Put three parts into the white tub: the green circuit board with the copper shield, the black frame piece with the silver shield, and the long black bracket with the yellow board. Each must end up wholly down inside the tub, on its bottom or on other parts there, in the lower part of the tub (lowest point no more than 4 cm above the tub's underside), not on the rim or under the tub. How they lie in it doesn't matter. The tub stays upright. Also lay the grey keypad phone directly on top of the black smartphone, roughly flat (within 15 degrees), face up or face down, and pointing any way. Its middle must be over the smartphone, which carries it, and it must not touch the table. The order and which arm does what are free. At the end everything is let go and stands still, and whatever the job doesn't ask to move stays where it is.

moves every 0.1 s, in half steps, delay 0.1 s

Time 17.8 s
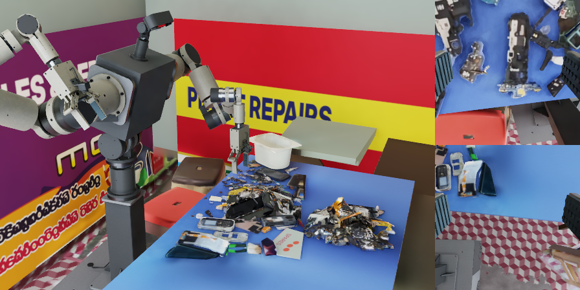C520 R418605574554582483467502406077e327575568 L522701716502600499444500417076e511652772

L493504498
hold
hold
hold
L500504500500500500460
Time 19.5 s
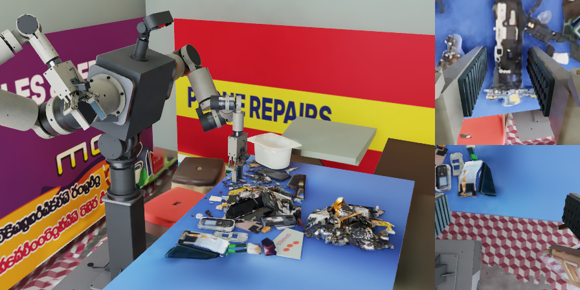C520 R418605574554582483467502406077e327575568 L520708716499600500443499418031e507656771

L500500500500500500478e492504495
L500500500500500500485e492504495
L498500501500502500490
L500500500500502500490
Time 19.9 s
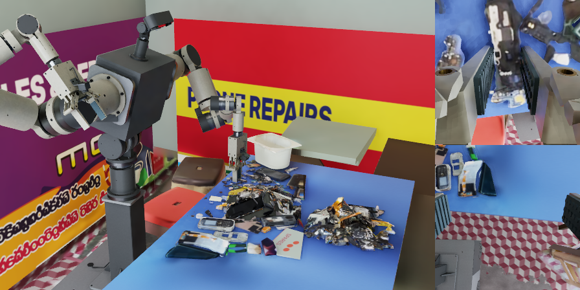C520 R418605574554582483467502406077e327575568 L520708716500600500443499418020e506656771

L500500500500500500490
L500496500
L500490500
L500482500
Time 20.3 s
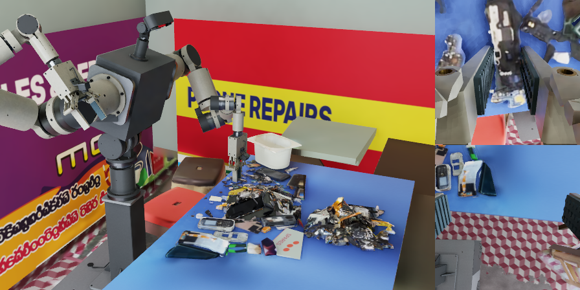C520 R418605574554582483467502406077e327575568 L520707716500600500443500418020e506656771

L500474500
L499472498
L501474497
L502484499
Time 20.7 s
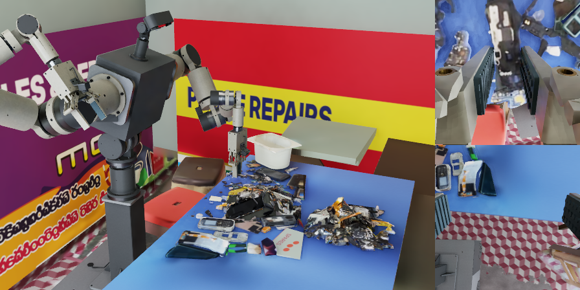C520 R418605574554582483467502406077e327575568 L520702716500600500443500418020e507654769

hold
hold
hold
L512494508e507498506
L545474530496502500490e528492528
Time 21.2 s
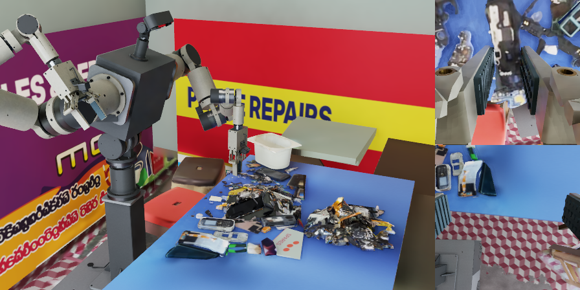C520 R418605574554582483467502406077e327575568 L520700716500600500443499418020e508653770

L585446556489506498490e549482557
L613418580483508494490e563472577
L625392594478510487490e565460589
L623376601477512479490e559452591
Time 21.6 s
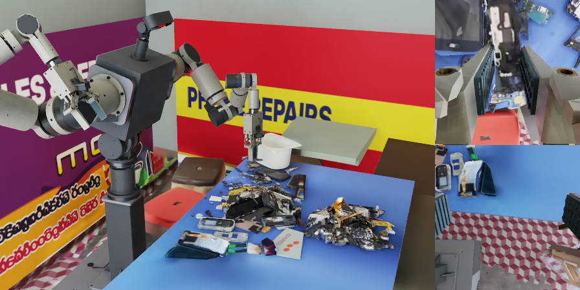C520 R418605574554582483467502406077e327575568 L540686730502599489438493422020e518648782

L605374598480512475490e549450584
L578390584485508476490e535456570
L546432553489504483490e518474542
L516474520495502493490e506492517
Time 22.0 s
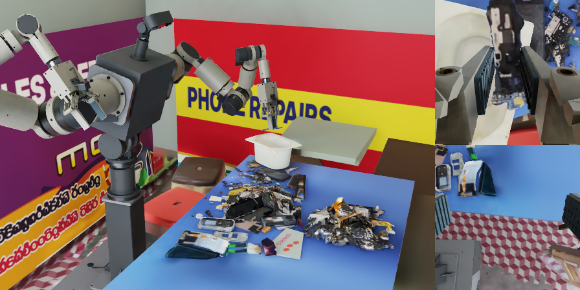C520 R418605574554582483467502406077e327575568 L559662749517595475431493428020e528639798

L503498503
hold
hold
hold
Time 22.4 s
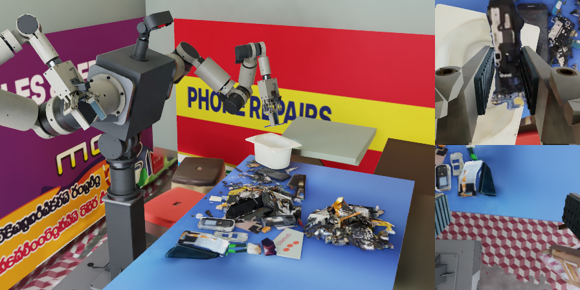C520 R418605574554582483467502406077e327575568 L561660750519595474431494428020e528639800

L503518503e496510508
L514564508504500500490e488532530
L522618519509502501490e476554556
L520654535513506500490e465566573
L508662544514510497490e458562577
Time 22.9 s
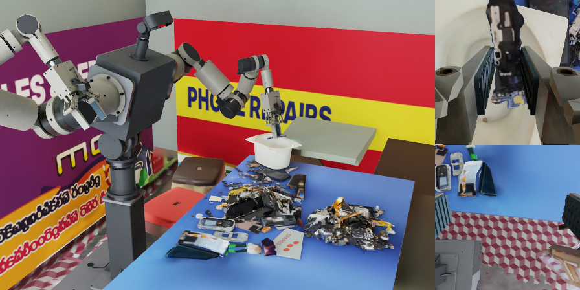C520 R418605574554582483467502406077e327575568 L564678752519595477429497429020e525646808

L496642546515512499490e461548566
L492590535511508500490e474526540
L495534515e489510517
L499506503
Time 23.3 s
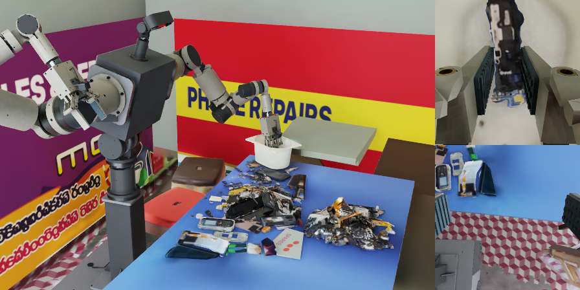C520 R418605574554582483467502406077e327575568 L565703760519597483425503434020e518655820

hold
hold
hold
L500500500500500500516
L500498500500500500516
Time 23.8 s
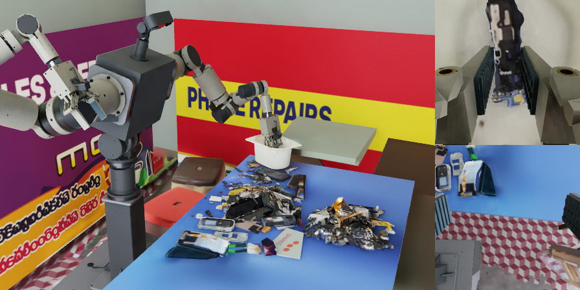C520 R418605574554582483467502406077e327575568 L565703760519597484425503434020e518655820

L500498500500500500513
hold
hold
hold
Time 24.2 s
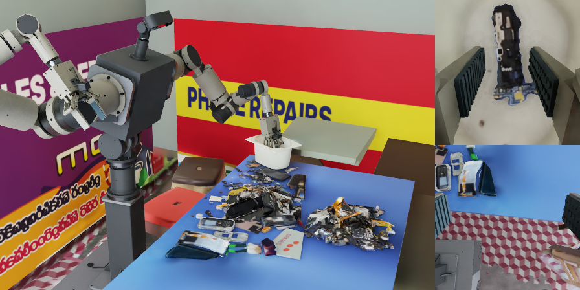C520 R418605574554582483467502406077e327575568 L565703760519597484425503434034e519655819

L509480490497502499500e508494486
L527430464495506498500e524476449
L534378436491512499500e540450408
L521350420488520502500e542428390
L502360425490524502500e531426401
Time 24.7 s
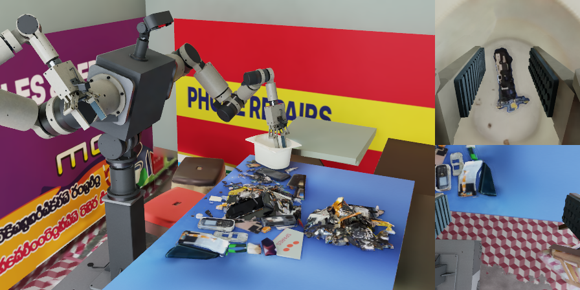C520 R418605574554582483467502406077e327575568 L569684751517596478420501440034e523649807

L493402447492518501500e518444434
L496462478496506500500e506478476
L500494496
hold
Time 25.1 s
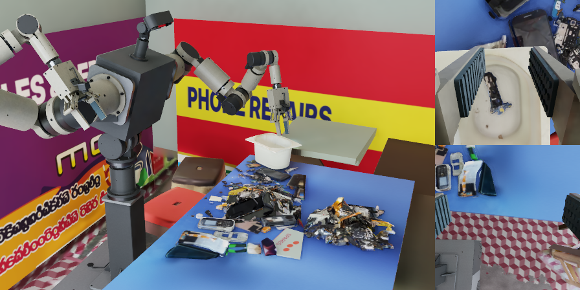C520 R418605574554582483467502406077e327575568 L569668742514595472415498448034e527639795

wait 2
L497506493501502502500e500498496
L491520476504506505500e498496484
L483536453507512508500e496494467
L476552434510516509500e492494456
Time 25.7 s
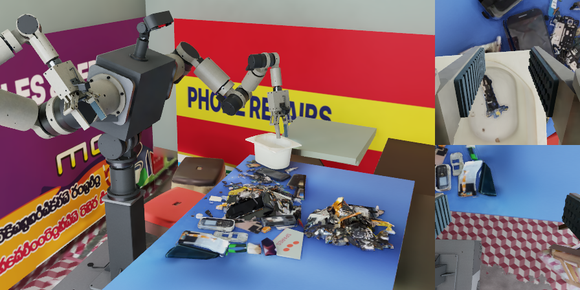C520 R418605574554582483467502406077e327575568 L567671738511596474413496451034e527639792

L468564426512520510500e489492447
L462570427516522509500e487488441
L460572432517522506500e483486438
L459572441517522504500e480486439
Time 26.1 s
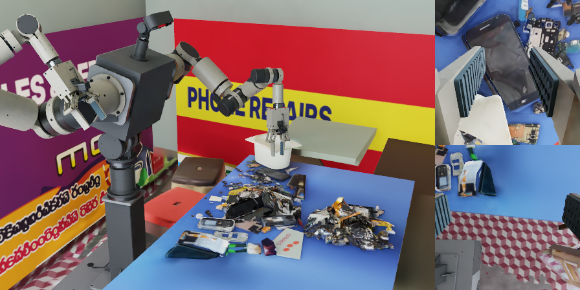C520 R418605574554582483467502406077e327575568 L560686722501599483407495464034e524636780

L462568450518520502500e478484442
L469556462516518498500e479482448
L477546472514516497500e479486456
L486532484512512498500e484488468
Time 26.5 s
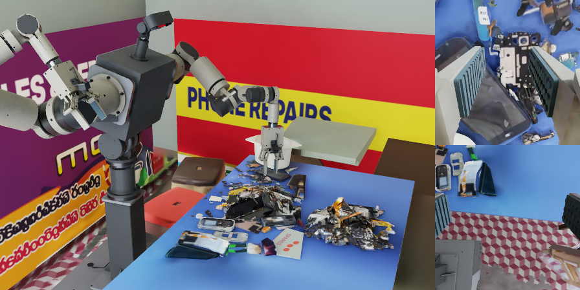C520 R418605574554582483467502406077e327575568 L553700712499600496403498478034e520633769

L491516493506506498500e491492482
L497504497e499500496
hold
hold
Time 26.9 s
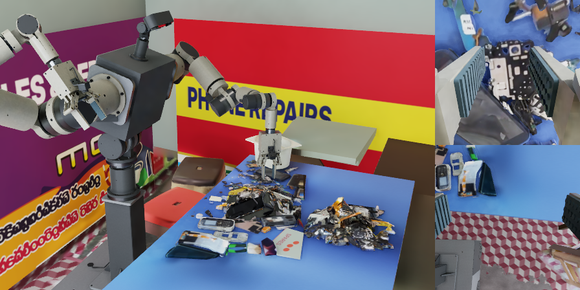C520 R418605574554582483467502406077e327575568 L551703711500600500402500482034e518632765

hold
hold
L500506500500500500523
L500510500500500500523
L500510500500500500515
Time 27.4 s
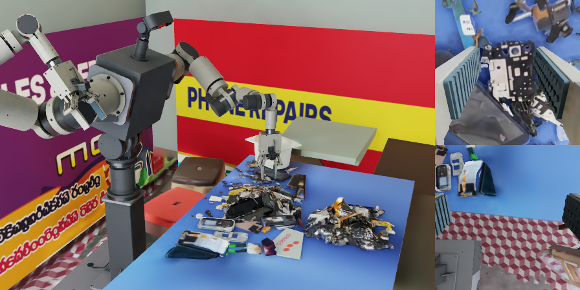C520 R418605574554582483467502406077e327575568 L551704710500600500402500481048e518632765

L500512500
L500514500
L498514501
L498510501
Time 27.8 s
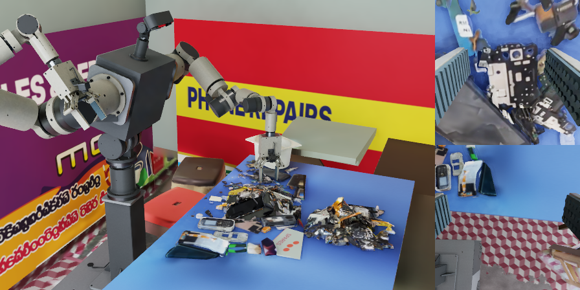C520 R418605574554582483467502406077e327575568 L551707710500600500402500481056e518633765

L500508500
L500506500
L500506500
L500504500500502500475
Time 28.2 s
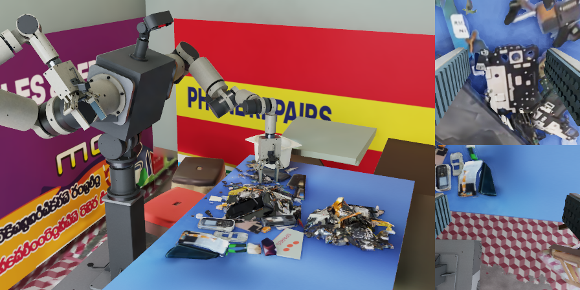C520 R418605574554582483467502406077e327575568 L551708710500600500402500481056e518634765

L500500500500502500475
L500500500500500500481
L500500500500500500488
L500500500500500500488
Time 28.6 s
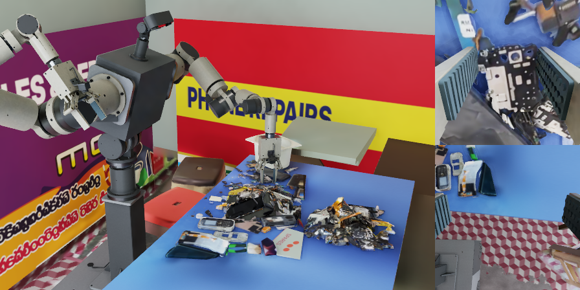C520 R418605574554582483467502406077e327575568 L551708710500600500402500482044e518634765

L500500500500500500488
hold
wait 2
L500494500
L500490500
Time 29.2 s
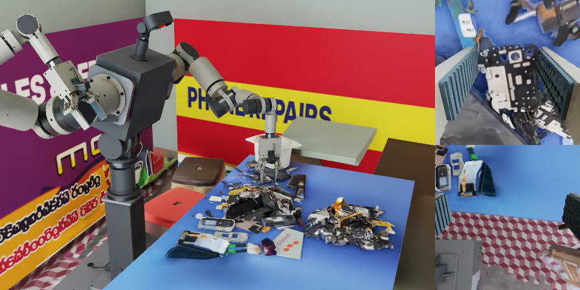C520 R418605574554582483467502406077e327575568 L551707710500600500402500482044e518634765

L500482500
L500474500
L502474499
L502474499
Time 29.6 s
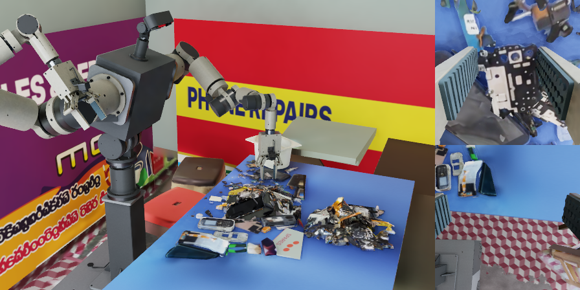C520 R418605574554582483467502406077e327575568 L551703710500600500402500482044e518632765

L500484500
L500496500
hold
hold
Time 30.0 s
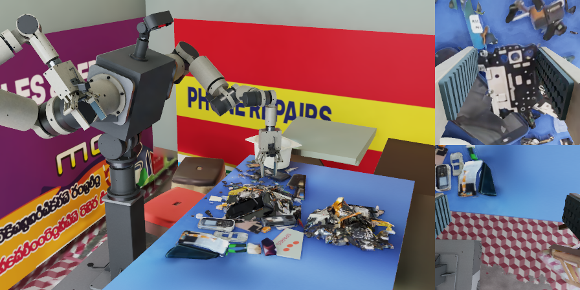C520 R418605574554582483467502406077e327575568 L551701710500600499402500482044e519631765

L500496500501502502490e499496498
L497486497496508501490e501500502
L492472496492516501490e506512515
L493462503490522502490e505516519
L496452506487524500490e507520523
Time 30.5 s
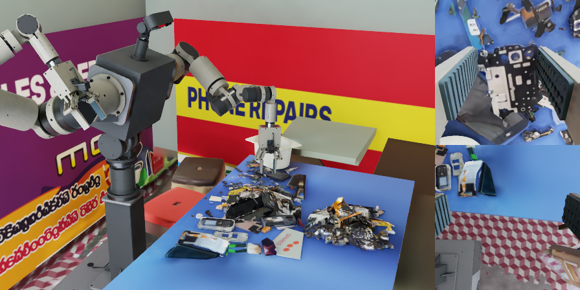C520 R418605574554582483467502406077e327575568 L550696710499600496400498491044e519632767

L499446513484526497490e507524530
L502442523483528494490e506526532
L505442530485526493490e506524532
L508446538486524490490e505522530
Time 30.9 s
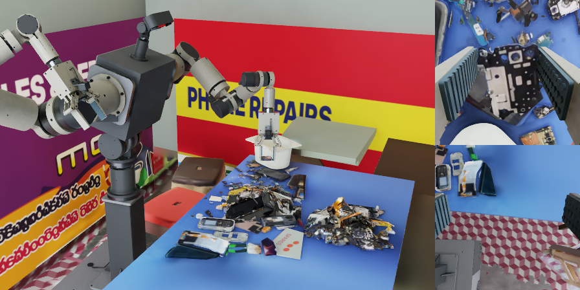C520 R418605574554582483467502406077e327575568 L550684714500599484401501511044e521637773

L508452540488520490490e502522527
L508462538489516489490e502516523
L507472530492512490490e501514519
L503484518496508495490e502506510
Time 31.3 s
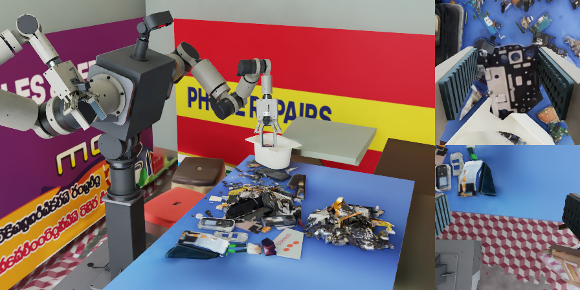C520 R418605574554582483467502406077e327575568 L551674722504597475404511525044e521641778

L501494508e501502504
hold
hold
hold
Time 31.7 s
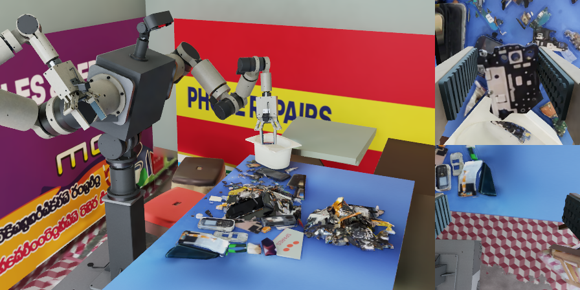C520 R418605574554582483467502406077e327575568 L552672724505596474405512527044e522642781

hold
L516510530506502498490e506502515
L548528600516506496490e515506552
L565536646523508498490e522508575
L547526621519504499490e515504563
L518510549506500500490e506502528
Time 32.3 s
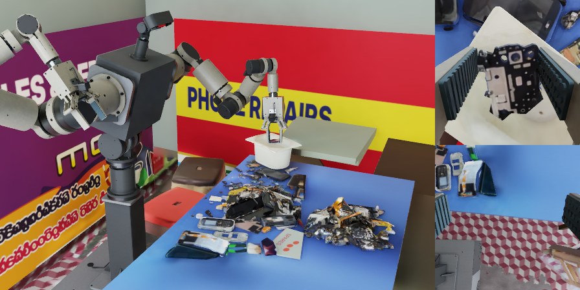C520 R418604574554582483467502406077e327575568 L561678745506599486406510533044e524643789

L503502509
hold
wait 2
L498516505499506503490e497508510
L493552522498516507490e493526533
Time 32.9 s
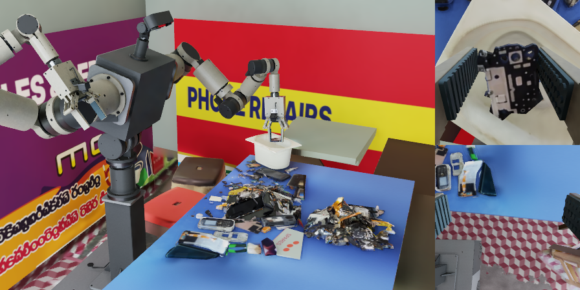C520 R418604574554582483467502406077e327575568 L563679749505599487407510534044e525644794

L487586539498524511490e484542555
L481600552497528514490e479546565
L478590551496524512490e478540562
L485558535496516508490e483526540
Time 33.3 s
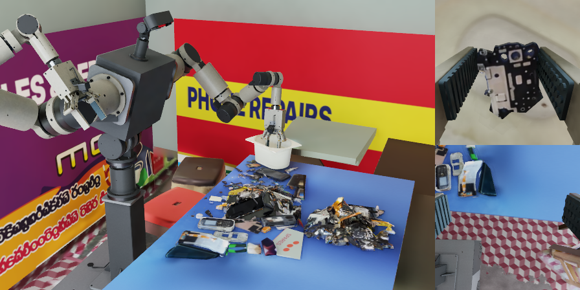C520 R418604574554582483467502406077e327575568 L559697758495599484414504551044e522651803

L493524515499506503490e493510515
L499504503
hold
hold
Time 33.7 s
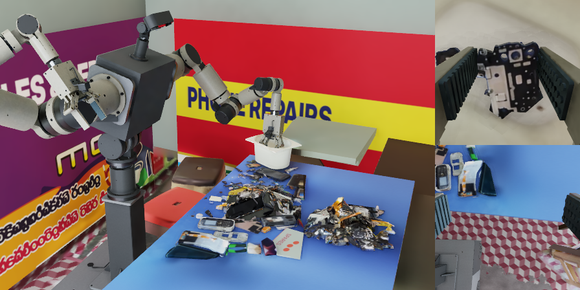C520 R418604574554582483467502406077e327575568 L558702761492598483416502555044e520654808

hold
L500498500500500500517
L500498500500500500517
L500498500500500500514
hold
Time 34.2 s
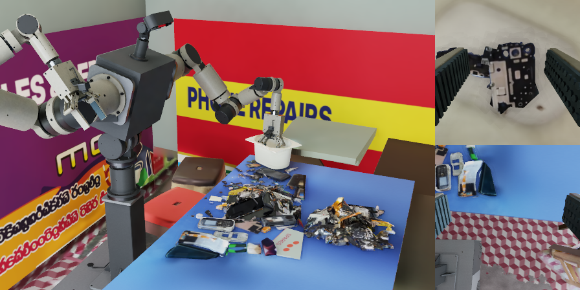C520 R418604574554582483467502406077e327575568 L558702761492598483416502555057e520654808

hold
hold
L503470486497502499500e511486489
L509400456493508494500e531454467
L510354441489514489500e541428455
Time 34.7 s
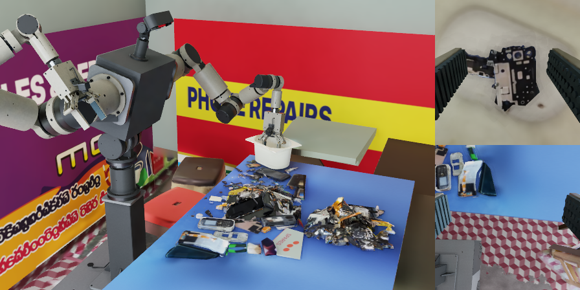C520 R418604574554582483467502406077e327575568 L559695758492598482417504556060e522651806

L507380455491512488500e530440465
L502450482497504493500e512474487
L500492496
hold
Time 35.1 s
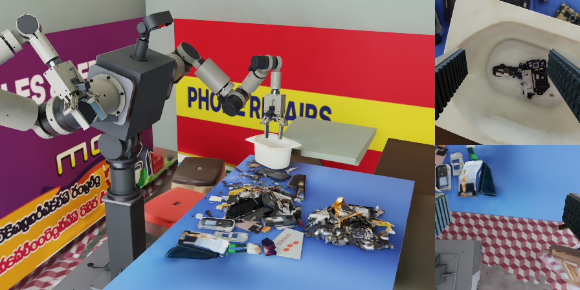C520 R418604574554582483467502406077e327574568 L559677751497598478421511561060e527641800

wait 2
R503500501e501494502
R511498502501502504500e507480508
R525498504505506507500e516458513
R538500505505508509500e525440521
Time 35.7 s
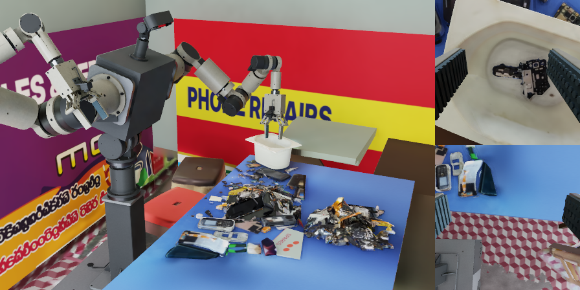C520 R420604575553583483466503406077e328570570 L559677751497598479421511561060e527641800

R549504505506510511500e538426528
R562508507507512512500e555412533
R574516504505512513500e575406536
R586528502504512516500e596404539
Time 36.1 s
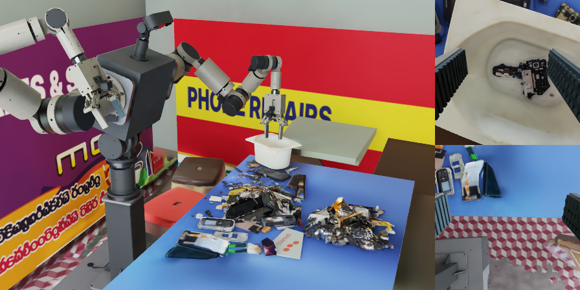C520 R433605576545588484459505409077e339554576 L559677751497598479421511561060e527641800

R597542502502514516500e620408543
R603558502499512515500e641418546
R610574504497508516500e656436546
R610590508496504517500e671456547
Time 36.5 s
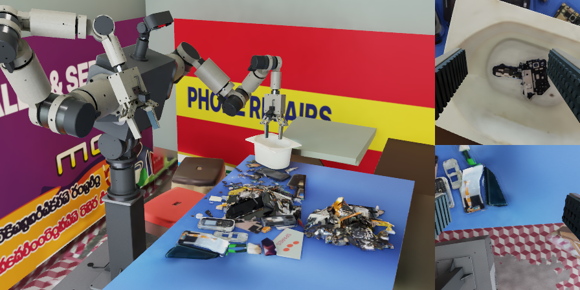C520 R455615577534592481450501413077e366536585 L559677751497598479421511561060e527641800

R604608517495500515500e675480550
R599622525494498513500e674504555
R591636537496494512500e670526556
R581646551498488511500e661546560
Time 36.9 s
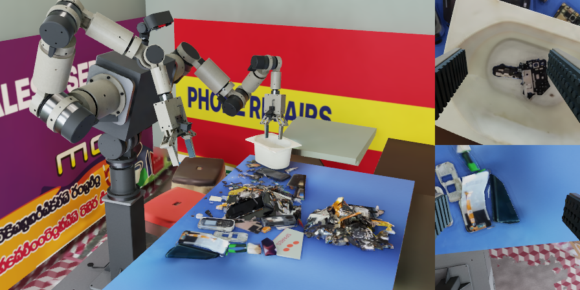C520 R479639582525594478451493413077e403533597 L559677751497598479421511561060e527641800

R564646564499484509500e642562560
R553650579503482507500e627574559
R535642587505482509500e605580559
R520630593507480506500e586578558
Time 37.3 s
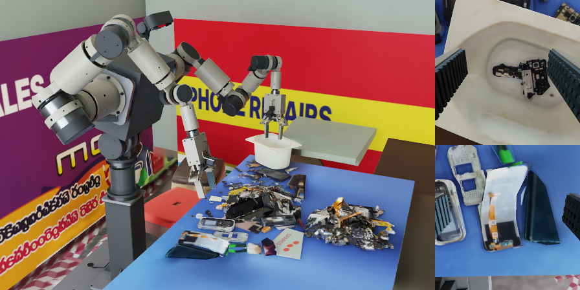C520 R493671597522596483463492408077e433547609 L559677751497598479421511561060e527641800

R509618593510482505500e566574552
R497600584510484505500e549566546
R496578574508486504500e536554538
R491554557506492504500e523538528
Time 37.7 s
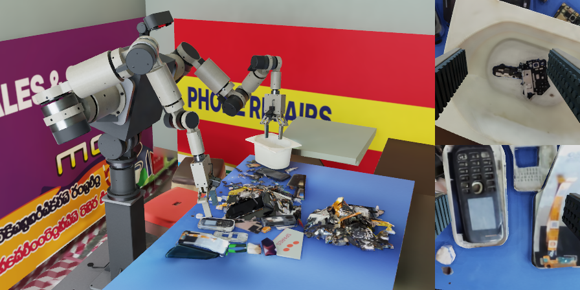C520 R495695616521597492475498403077e447561620 L559677751497598479421511561060e527641800

R494532534504494500500e513522517
R498512511e504508505
hold
hold
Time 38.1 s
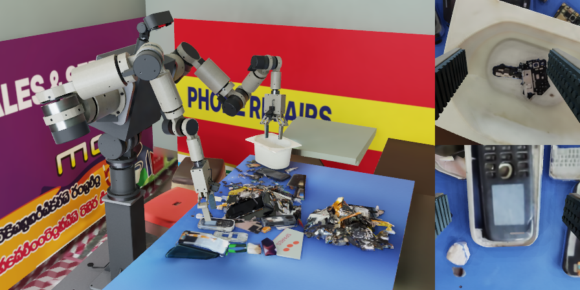C520 R494700623521598496479500402077e449566623 L559677751497598479421511561060e527641800

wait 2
R500508500
R498516501
R496518501
R498518501
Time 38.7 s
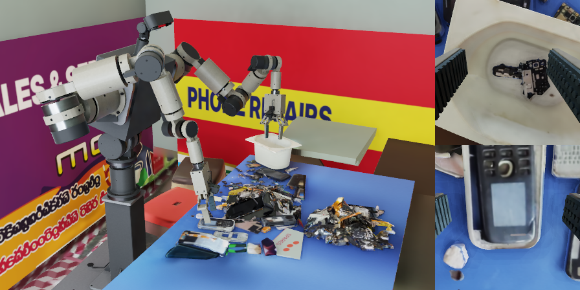C520 R494703623521598496479500402077e450567624 L559677751497598479421511561060e527641800

R500518500
R500520500
R500516500
R500512500
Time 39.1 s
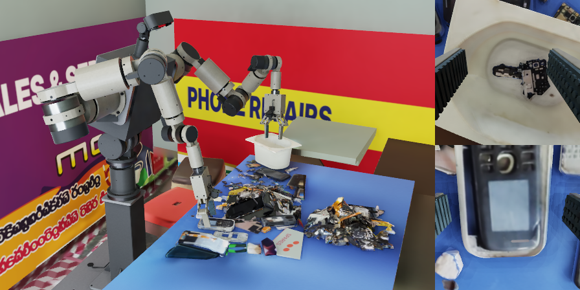C520 R494707623521598496479500402077e451571625 L559677751497598479421511561060e527641800

R500508500
R500506500
R500504500500500500473
R500502500500500500473
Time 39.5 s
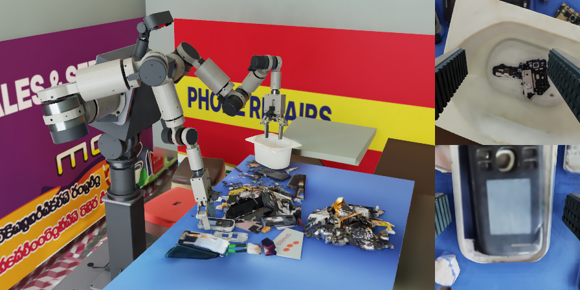C520 R494708623521598496479500402074e452572626 L559677751497598479421511561060e527641800

R500500500500500500480
R500498500500500500487
R500498500500500500487
R500500500500500500487
R500494500
R500490500
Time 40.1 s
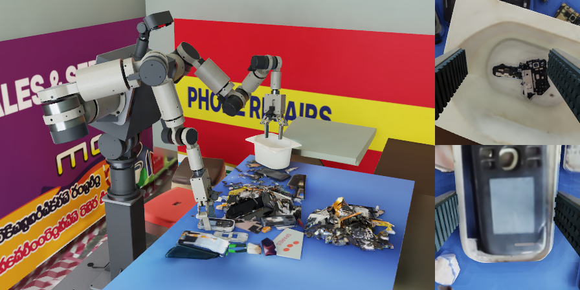C520 R494708623520598496479500402064e452572626 L559677751497598479421511561060e527641800

R500482500
R500474500
R501472502
R500472500
